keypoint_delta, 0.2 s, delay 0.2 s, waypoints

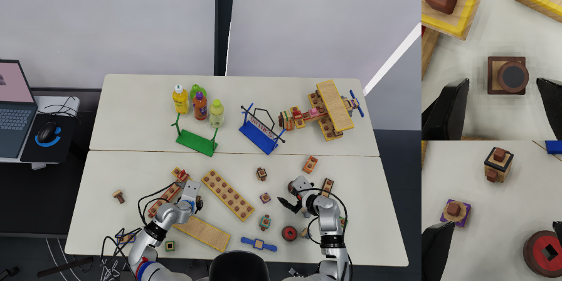R 259 971 281, -53 65 54, 72 1 69, 81. L -79 1016 261, 16 87 47, 94 1 -33, 52. Camera 1048, -1 90 44, 100 2 0

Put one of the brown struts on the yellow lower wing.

R501501500498498500496498501 L499508502507500497499501501
